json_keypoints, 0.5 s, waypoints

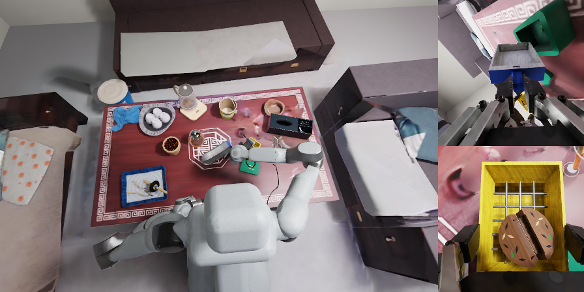R 486 -196 109, 36 -35 -86, -70 -71 0, 86. L 188 -26 160, 31 -85 -42, 33 51 -79, 13. Camera 0 40 1411, 37 -2 -93, -7 -100 0
{"right": {"points": [442.7, -154.1, 212.8, 522.9, -158.7, 109.1, 448.4, -234.2, 109.1]}, "left": {"points": [150.9, 75.9, 210.0, 193.5, -18.1, 146.6, 182.5, -34.9, 172.7]}}

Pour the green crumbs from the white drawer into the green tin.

{"right": {"points": [442.4, -154.0, 212.7, 508.1, -173.4, 109.0, 462.7, -219.4, 109.0]}, "left": {"points": [150.9, 76.0, 210.0, 191.3, -21.3, 151.7, 184.7, -31.5, 167.5]}}
